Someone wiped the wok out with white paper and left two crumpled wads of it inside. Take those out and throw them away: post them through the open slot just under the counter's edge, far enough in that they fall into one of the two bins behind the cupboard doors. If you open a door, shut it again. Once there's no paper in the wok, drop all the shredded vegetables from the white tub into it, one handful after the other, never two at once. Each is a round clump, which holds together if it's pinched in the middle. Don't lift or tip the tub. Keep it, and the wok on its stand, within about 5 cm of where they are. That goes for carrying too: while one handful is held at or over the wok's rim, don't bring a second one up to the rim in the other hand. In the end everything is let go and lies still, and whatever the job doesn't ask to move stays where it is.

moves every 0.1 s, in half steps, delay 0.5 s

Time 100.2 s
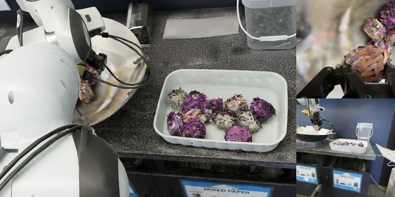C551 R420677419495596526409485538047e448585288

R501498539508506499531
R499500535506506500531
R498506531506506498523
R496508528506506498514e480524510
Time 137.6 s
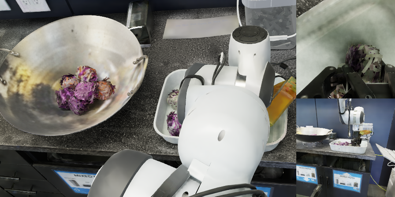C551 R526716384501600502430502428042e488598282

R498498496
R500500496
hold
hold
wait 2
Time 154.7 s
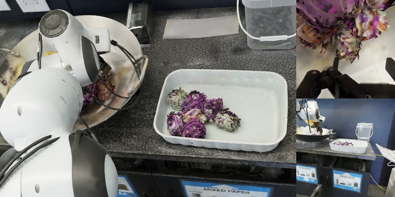C551 R418690442494587549431461561078e439604298

hold
hold
hold
hold
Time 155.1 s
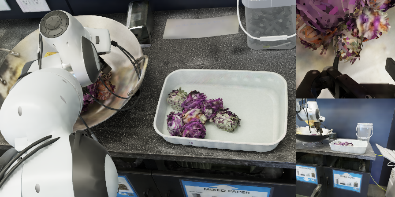C551 R418691442494587548431461561078e439604298

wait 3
R499496498
R499496498
R499496498
R503470497
R505446496
R526408483499492498500
R545384467494486496500
R578382442487470490500
R604388421482458488500
R623414404479446485500
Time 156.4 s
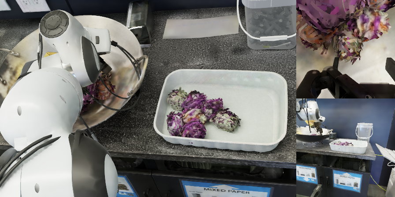C551 R418689442494587549431461561078e440602298

R633436396476438484500
R636462393475432482500
R632478394475428482500
R632492399475424482500
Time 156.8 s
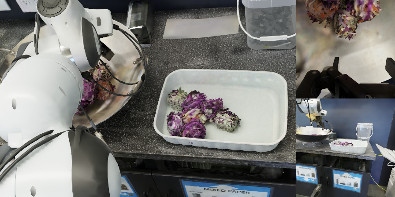C551 R426673440494587548426464557078e444593293

R630500401475422482500
R632508405476422484500
R633512409476422484500
R635522413478426483500
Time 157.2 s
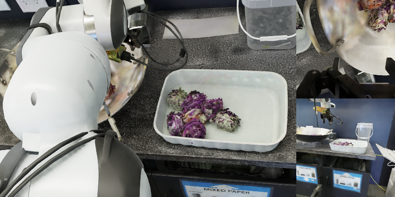C551 R449662426491593536410478536078e456582285

R639528417478428483500
R637540423481434484500
R636552425483438485500
R626574433487450490500
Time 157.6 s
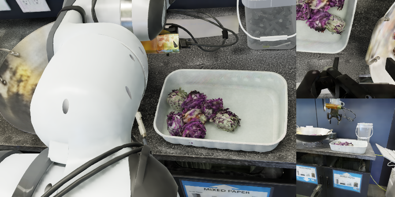C551 R471663411491598519400491502078e465578280

R616590440489462494500
R584592462494476496500
R557590485499484498500
R529562508504490498500
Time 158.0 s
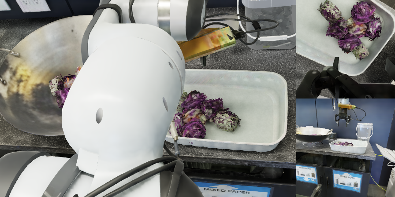C551 R493667396497600506405499469078e471578277

R514534518504492500500
R510514524506494500500
R512502523506494498500
R512502523506494498500
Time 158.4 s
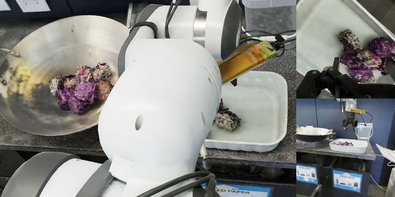C551 R509679385500600498411499454078e476579275

R511502521506494498500
R510502520
R509504516
R507506512
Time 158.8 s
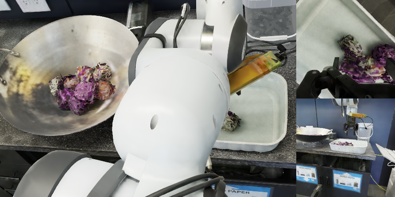C551 R510685383499600497412498453078e478581276

R506506510
R503504507
R502502506
hold
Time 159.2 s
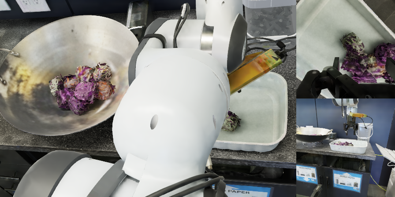C551 R511684385500600499413500451078e478581276

hold
R497498499
R497498497
R498498496
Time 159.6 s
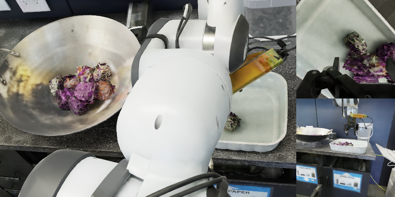C551 R512685386500600500413500450078e479582276

R500498496
R500498496
R500498496
R498498496
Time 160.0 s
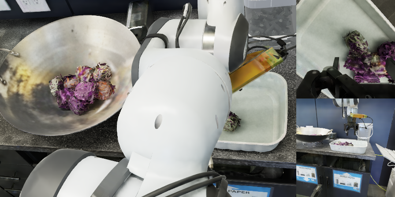C551 R512685387500600500413501450078e479583277

R498498496
R498498496
R498498496
R498498496
R498532494
R498566494
R498608494
R498638501
R498638505
R499626507
R499600509
R500580511504504498500
R501548513504504498500
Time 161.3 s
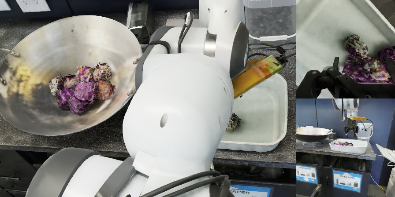C551 R512693385500600499414499450078e480585278

R502524514504504498500
R502510516506504498500
R502504516506504498500
R502504514506504498500
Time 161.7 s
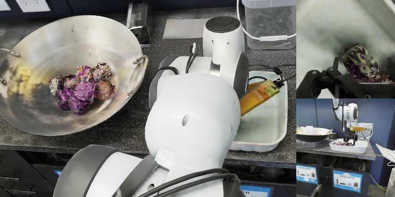C551 R512712384500600498414498449078e482592282

R501506513504504498500
R502506510504504498460
R500506506502502499460
R502506504502500499460
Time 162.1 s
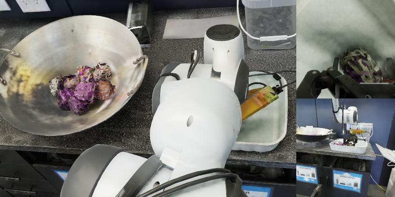C551 R511716384499600498414498449078e483595284

R501504502500500500460
R503504501500500500460
R502504499500500500460
R502504499500500500460
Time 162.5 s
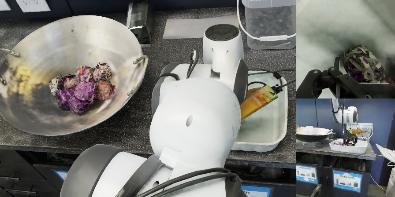C551 R511716385500600499413500450070e482595284

hold
hold
hold
hold
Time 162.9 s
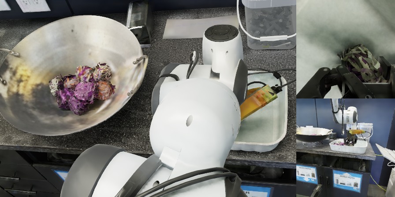C551 R511716386500600500413500450056e482595284

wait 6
R500480500
R497456499
R483410496
R467368492
R429334484502500504490
R395318471500502506490
R362328459501502508490
R343348448501502508490
R327374447501504508490
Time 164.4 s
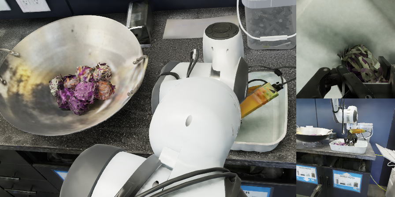C551 R512713387501600501413502451056e482594283

R319396449502504506490
R316416456505504507490
R314428463507504506490
R317442475509504507490
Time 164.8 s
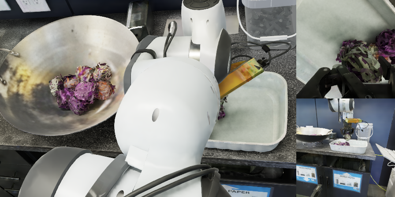C551 R501691392500600506413503451056e476583278

R318450483509504507490
R320462493511504506490
R321468502511506506490
R324478509511506506490
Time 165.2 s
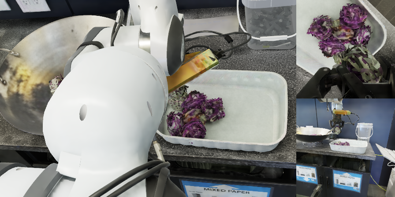C551 R475677391497599510412502452056e467572272

R327484516510504504490
R332494528510504503490
R333504540510502504490
R337514556510502504490
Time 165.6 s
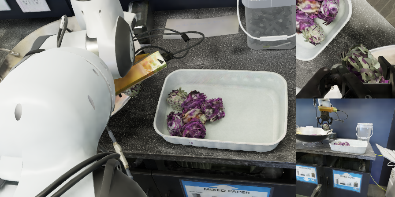C551 R447671394494598516411502454055e459568270

R342522567510504504490
R346534578509504505490
R347540586508504503490
R359554590506502504490
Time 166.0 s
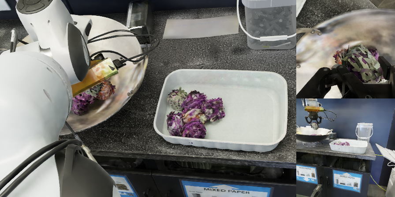C551 R421670398492597523410503457055e452569273

R369566592
R408570576
R440568559
R475540538
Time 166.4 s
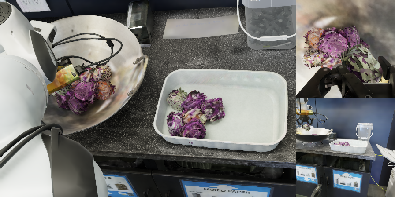C551 R396674406491596528409503458055e444577282

R493510525
R501484513497502497523
R502472504497502497523
R501472497497500497523
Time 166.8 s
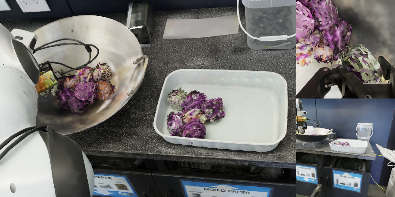C551 R377686416489594531409503458055e435592292

R500476494497500497516
R500482489497500497507
R500488489
R502492488
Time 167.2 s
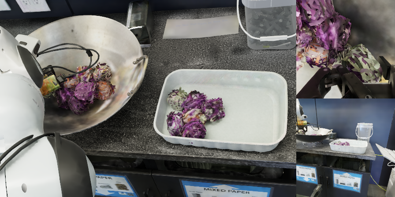C551 R375692421488594531409502459059e432601296

R503494492
R503498492
R501500493
R501502493
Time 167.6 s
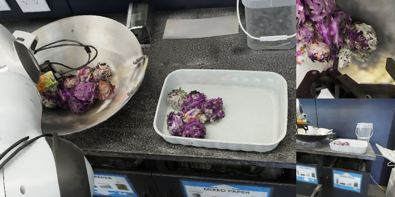C551 R375690422489594531409503459078e431601296

R501502493
R502502495
R502500495
hold
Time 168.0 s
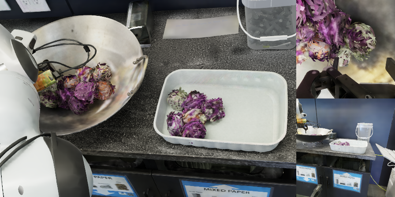C551 R375689421490595531409504459078e431600296

hold
hold
hold
hold
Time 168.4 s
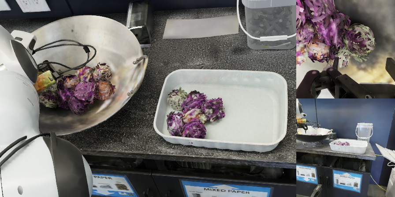C551 R375689420490595530409504459078e431600296

R497500503
R495500504
R495500504
R495500504
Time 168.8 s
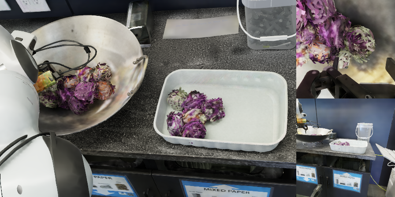C551 R375689420490595530409504459078e432599296

R495500504
R497500503
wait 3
R513476499
R526448496
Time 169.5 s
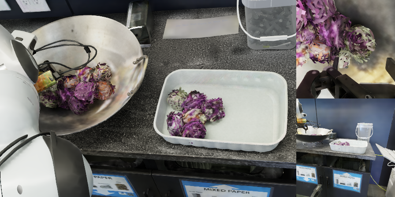C551 R375689420490595530409503459078e432599296

R576424486497494499500
R621410472496488495500
R664418457492478490500
R686432442488472486500
R691450433485466485500
R685462429482462483500
R681474430482456483500
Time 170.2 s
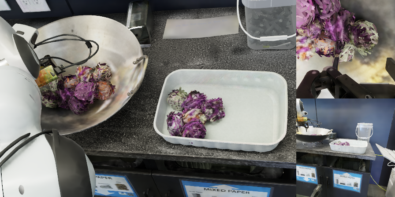C551 R379682422488594532409502459078e435596294

R676480435482454483500
R676486439482452483500
R675488442483452485500
R674492444483452485500
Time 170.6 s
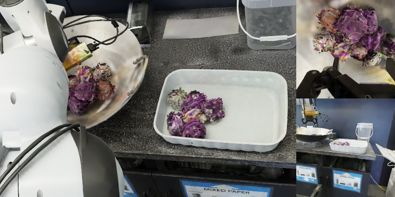C551 R407672418489596528414505449078e448585288

R675496446483452485500
R673502449484454487500
R676504454484454487500
R678512460487458488500
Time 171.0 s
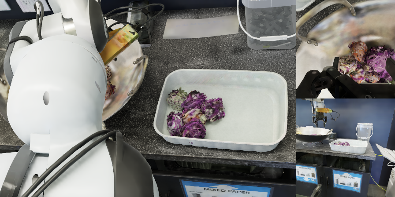C551 R436669411492598519427507432078e459580283

R680520465487462488500
R675544474489468489500
R667564480490474491500
R624578492493482494500
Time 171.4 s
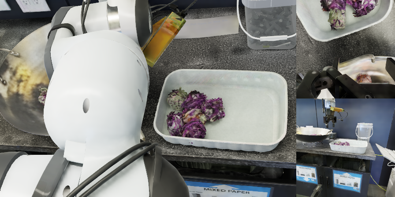C551 R464670404496599510445506417078e467579280

R587582501494488496500
R546558512498492496500
R524532521500494496500
R515510522502494495500
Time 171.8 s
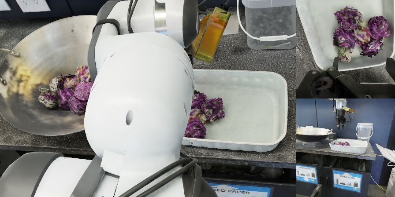C551 R490674397499600505459504409078e475581278

R515496522502496495500
R515494520502496495500
R514498518502496495500
R511502515
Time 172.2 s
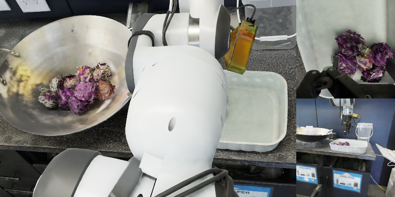C551 R502685394499600502463501407078e480586279

R506506510
R505506507
R505504502
hold
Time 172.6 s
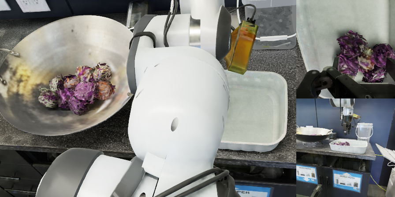C551 R503685395500600503464502407078e480587279

hold
R500496496
R498498496
R498498494
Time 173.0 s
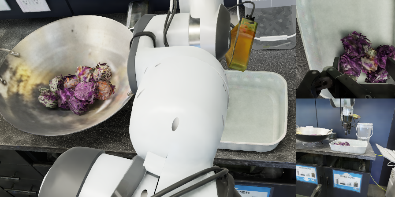C551 R504685397501600503465503406078e480588280

R498498494
R498498494
R498498494
R498498494
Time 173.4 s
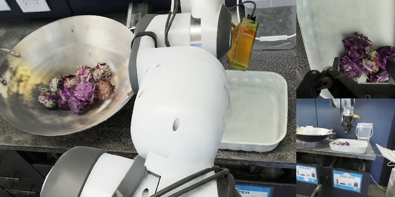C551 R504685397501600503465503406078e480589281

R498498494
R498498494
R498498496
R498498496
R498498496
R498498496
R502532499498498501500
R504566500497496503500
R505606502495494504500
R505638507496492506500
R504640516500494504500
R504628526504496505500
R504604531507498501500
R505586533509498501500
R507556532509498501500
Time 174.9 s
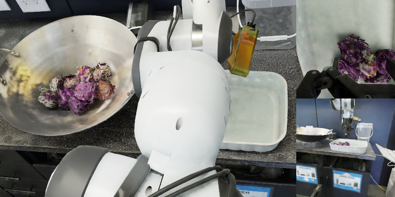C551 R504693394500600499466499406078e481591282

R506532530508498499500
R508516529508498499500
R507510527508498499500
R506510526506500500500
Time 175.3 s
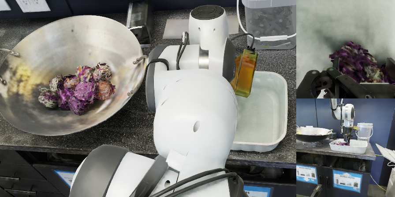C551 R504710393498600497468496405078e483600286

R505512524506500500500
R504514520506500500460
R502512514504498500460
R501510508503500501460
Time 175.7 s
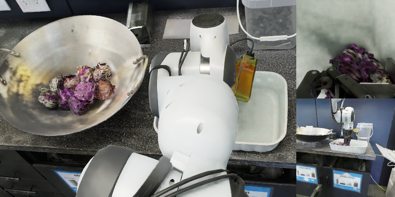C551 R504715394498600497468497405078e484603287

R502502504501500502460
R501498502500500500460
R497496499500500500460
R497498497498500501460
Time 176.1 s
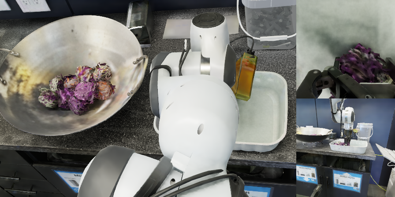C551 R505715396499600500468499405071e484604288

R497498497498500501460
R498498496498500501460
R498498496
R498498496
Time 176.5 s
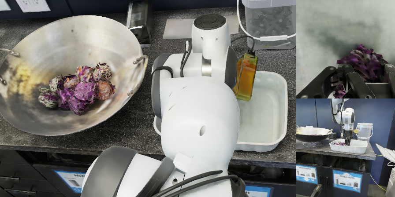C551 R505716397499600501469500405041e484605288

R498498496
R498498496
R498498496
R498498496
R498498496
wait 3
R498476501
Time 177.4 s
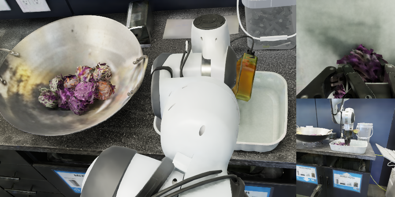C551 R505716397499600500469500405041e484605288

R500456500
R500428500
R502404495
R501404491
R499410487
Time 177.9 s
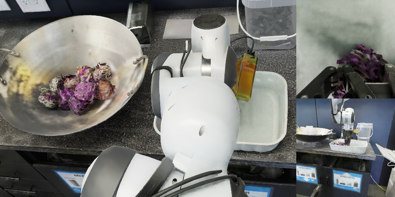C551 R505716397499600500469499405041e484605288

R498442486
R498470486
R498490486
R498500486
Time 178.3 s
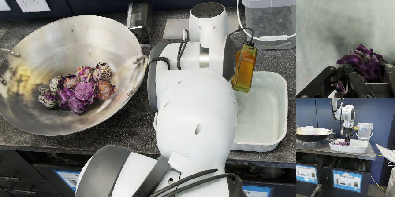C551 R505708398499600500469500405041e483603287

R498500486
R497500486
R497500488
R498498490
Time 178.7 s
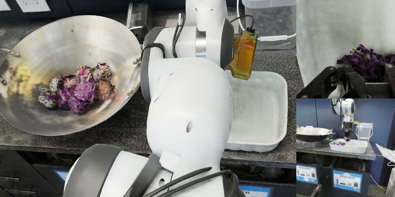C551 R505699399500600500469500405041e482598286

R497494493
R497494497
R498494501
hold
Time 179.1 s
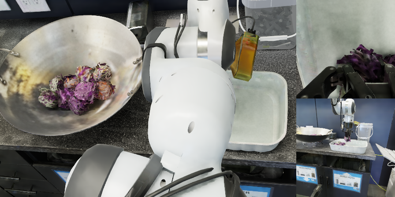C551 R505699398499600500469499405041e482598286

hold
R502504504
R502504504
R503504503
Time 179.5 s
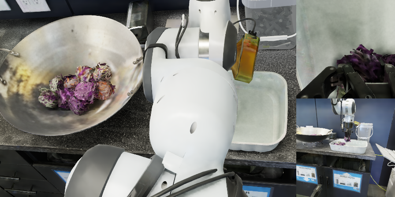C551 R505699396498600499469498405041e483597285

R503502503
hold
hold
hold
